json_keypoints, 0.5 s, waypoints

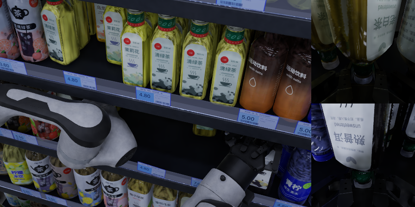R 514 -362 168, 85 -42 32, 45 89 -2, 32. L 601 192 171, 59 75 29, -79 61 5, 35. Camera -116 -291 809, 68 21 -70, 30 -95 0
{"right": {"points": [411.5, -311.4, 129.4, 501.9, -384.9, 168.4, 525.2, -338.2, 167.3]}, "left": {"points": [529.9, 101.9, 136.7, 579.1, 208.8, 172.6, 622.5, 175.8, 170.2]}}

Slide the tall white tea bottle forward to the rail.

{"right": {"points": [409.2, -312.0, 121.1, 507.9, -371.4, 156.1, 516.9, -353.2, 155.6]}, "left": {"points": [529.3, 102.7, 143.6, 592.3, 198.8, 179.6, 608.2, 186.6, 178.8]}}
